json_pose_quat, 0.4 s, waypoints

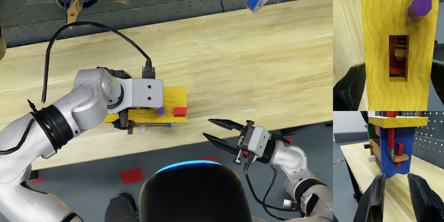R 210 -70 116, 47 88 1, 88 -47 0, 26. L 266 82 171, -2 -27 -96, -99 10 -1, 70. Camera 103 32 1029, 17 -2 -99, -11 -99 0
{"right": {"position": [0.210, -0.070, 0.116], "rotation": [0.364, -0.606, -0.361, -0.609], "gripper": 0.026}, "left": {"position": [0.266, 0.082, 0.171], "rotation": [0.096, 0.663, -0.736, 0.095], "gripper": 0.070}}

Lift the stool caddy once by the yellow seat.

{"right": {"rotation": [0.363, -0.606, -0.361, -0.609]}, "left": {"position": [0.262, 0.084, 0.136], "rotation": [0.099, 0.665, -0.736, 0.083], "gripper": 0.028}}
